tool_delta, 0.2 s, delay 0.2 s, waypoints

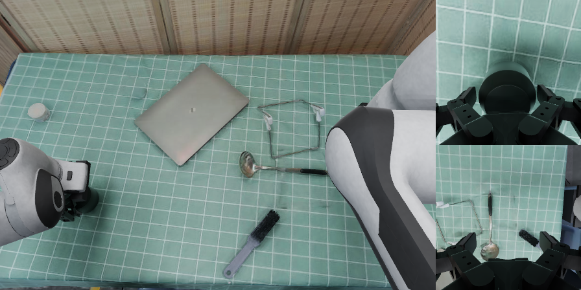R 242 564 201, 0 100 1, -4 1 -100, 85. L -392 837 197, 0 100 0, 5 0 -100, 85. Camera 873, -2 92 38, 100 2 0

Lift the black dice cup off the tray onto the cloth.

L486500418500500501500
